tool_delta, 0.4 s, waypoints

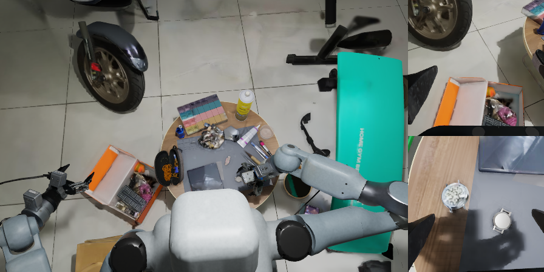R 159 1191 211, -45 88 -15, -37 -3 93, 101. L -463 993 235, 25 58 77, 95 -1 -30, 101. Camera 1258, 0 94 34, 100 0 0

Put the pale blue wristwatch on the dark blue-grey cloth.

R516462520513499485500
